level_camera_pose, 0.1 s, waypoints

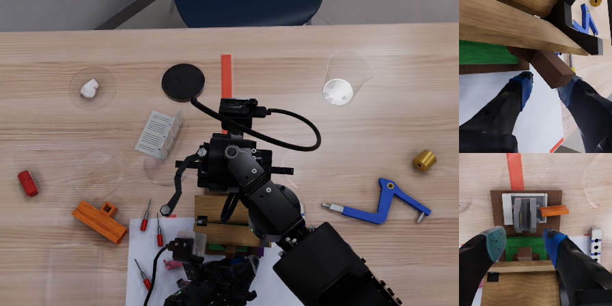R 10 717 225, 4 97 26, 100 -2 -7, 35. L 30 759 89, 66 50 56, 68 -72 -15, 23. Camera 814, 0 94 33, 100 0 0
R502679306504597526600498493035 L507690272566550556568428485023

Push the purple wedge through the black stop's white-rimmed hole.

R502679306502597525600499493037 L507690272566551556568428486023
